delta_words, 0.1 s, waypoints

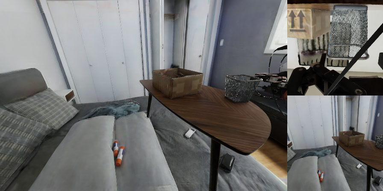R 522 172 491, -100 1 -7, 7 2 -100, 88. Camera 257, -2 41 91, 100 4 0

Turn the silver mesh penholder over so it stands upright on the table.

R left 1 up 1 tipnear 1 ccw 2 open 1
